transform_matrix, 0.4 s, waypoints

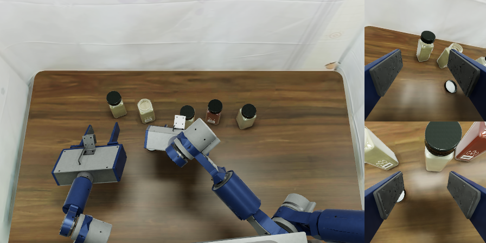R 408 13 88, 44 -5 -90, -21 -98 -5, 61. L 412 207 148, 81 -18 -55, -7 -98 21, 64. Camera 64 37 1205, 32 -3 -95, -10 -99 0
right matrix: 0.872 -0.209 0.443 0.408 -0.210 -0.977 -0.048 0.013 0.443 -0.051 -0.895 0.088; gripper: 0.061
left matrix: 0.578 -0.072 0.813 0.412 0.129 -0.975 -0.178 0.207 0.806 0.208 -0.554 0.148; gripper: 0.064

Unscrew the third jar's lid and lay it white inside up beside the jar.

right matrix: 0.903 -0.381 0.197 0.441 -0.382 -0.924 -0.037 -0.013 0.196 -0.041 -0.980 0.128
left matrix: 0.377 -0.183 0.908 0.396 -0.060 -0.983 -0.173 0.203 0.924 0.010 -0.381 0.148; gripper: 0.065
